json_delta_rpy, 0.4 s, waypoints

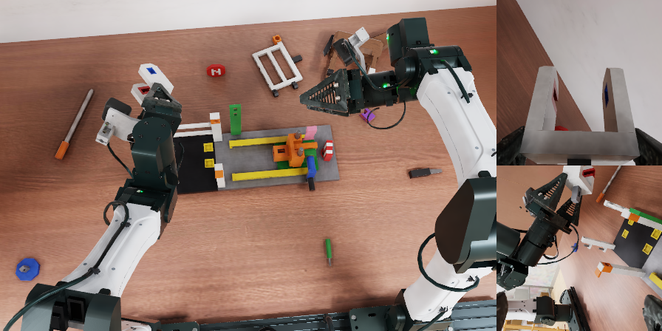R 387 -85 267, 5 95 -30, 34 -30 -89, 87. L 437 206 212, 95 14 -29, 32 -47 82, 62. Camera 49 61 910, 33 -4 -94, -8 -100 1

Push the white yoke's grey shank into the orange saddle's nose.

{"right": {"position": {"x": -2.8, "y": 129.7, "z": -9.6}, "rotation": {"roll": 4.7, "pitch": 17.6, "yaw": 12.4}, "grip": 0.91}, "left": {"position": {"x": -82.5, "y": -28.2, "z": 27.7}, "rotation": {"roll": -24.8, "pitch": -10.2, "yaw": 7.8}, "grip": 0.49}}
